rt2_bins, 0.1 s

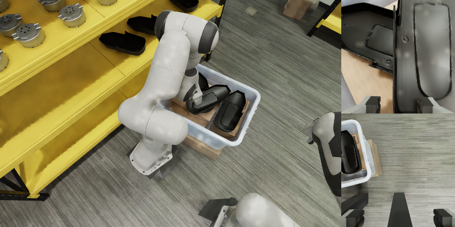R 332 -246 730, 0 1 -100, -1 -100 -1, 78. L 401 361 321, 15 0 -99, -33 -94 -5, 39. Camera -146 26 1377, 31 29 -91, 68 -73 0

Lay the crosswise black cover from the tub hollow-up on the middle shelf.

0 128 128 128 128 128 128 1 128 128 124 128 128 128 126
